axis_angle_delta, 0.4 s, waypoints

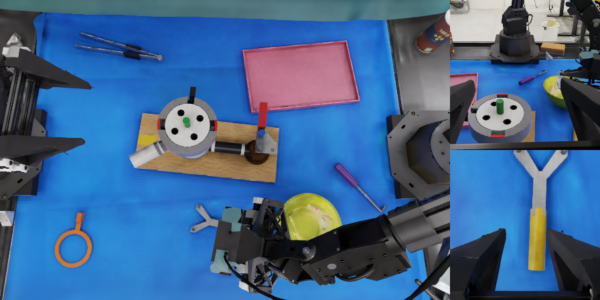R -170 -38 70, 10 45 -89, 98 -18 2, 34. L -6 179 303, -1 -100 -1, -100 1 3, 67. Camera -129 7 668, 21 -3 -98, 1 -100 3

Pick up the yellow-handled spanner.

right position: 1.5 0.7 -0.1; rotation: 0.84 -0.25 -0.48 2.0; gripper: 3.5
left position: 0.0 0.0 0.0; rotation: -0.46 -0.88 -0.14 0.1
